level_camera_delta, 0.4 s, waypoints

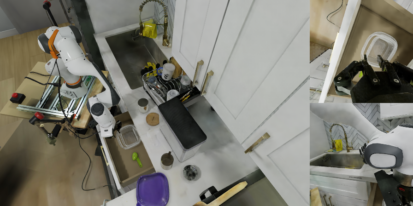R -261 1129 521, 9 99 6, 65 -10 75, 33. Camera 1092, 0 83 56, 100 1 0

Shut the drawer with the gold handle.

R438477501496454498511
